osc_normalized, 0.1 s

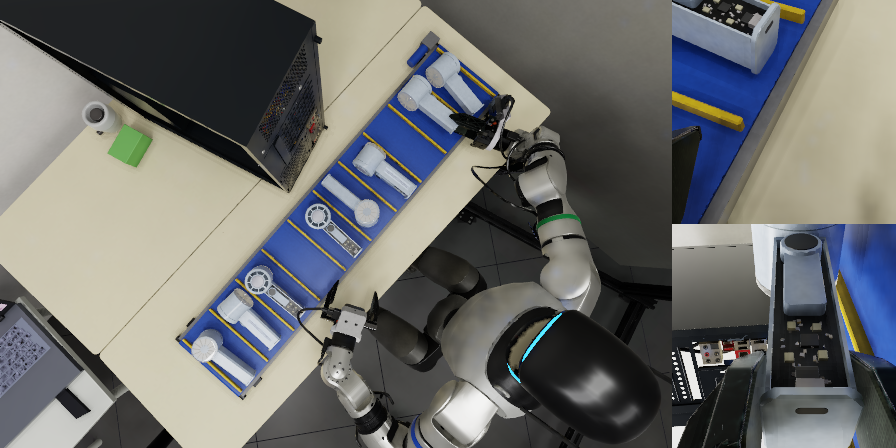R 329 -305 69, 94 32 -8, -9 -1 -100, 29. L 227 123 68, 39 -78 -49, -90 -44 -1, 82. Camera 329 79 867, 4 -4 -100, -73 -69 0

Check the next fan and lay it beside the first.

[-0.002, 0.000, -0.031, 0.000, 0.006, -0.001, 0.60, 0.000, 0.000, 0.000, 0.000, 0.000, 0.000, -1.00]
